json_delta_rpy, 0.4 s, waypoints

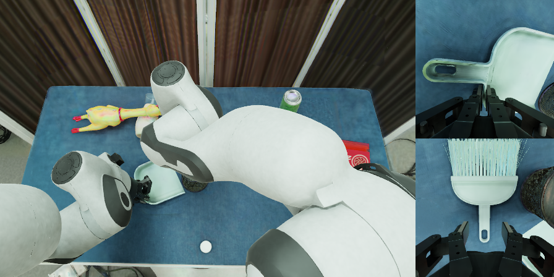R 553 58 62, -1 -3 -100, -98 19 0, 48. L 370 174 29, 1 -23 -97, 64 -75 19, 5. Camera 221 -31 873, 38 3 -93, 4 -100 -1

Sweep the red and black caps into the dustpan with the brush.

{"right": {"position": {"x": 0.2, "y": -1.1, "z": -11.6}, "rotation": {"roll": -0.3, "pitch": 0.0, "yaw": -0.1}}, "left": {"position": {"x": 0.1, "y": 0.0, "z": 0.0}, "rotation": {"roll": 0.0, "pitch": 0.0, "yaw": -0.1}, "grip": 0.00}}
